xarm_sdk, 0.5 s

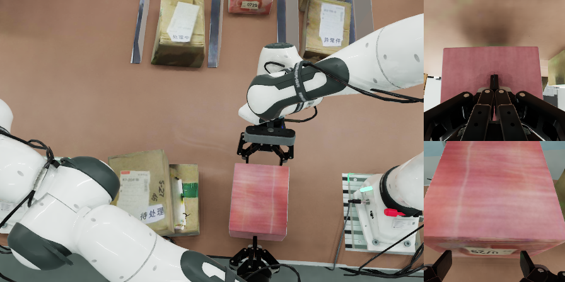R 45 -157 100, -65 0 -76, 6 100 -5, 89. L -156 -134 104, 83 -7 -55, 4 100 -7, 1. Camera -231 -14 1160, 31 0 -95, 4 -100 1
right.set_servo_cartesian([44.7, -156.7, 100.5, -175.9, -40.0, 174.1])
right.set_gripper_position(848)
left.set_servo_cartesian([-156.2, -133.9, 103.5, -172.8, 56.3, -176.5])
left.set_gripper_position(6)

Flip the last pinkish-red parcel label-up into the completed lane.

right.set_servo_cartesian([24.1, -161.4, 109.8, -162.1, -48.6, 169.0])
right.set_gripper_position(850)
left.set_servo_cartesian([-118.9, -153.1, 123.4, -153.7, 61.6, -159.4])
left.set_gripper_position(0)
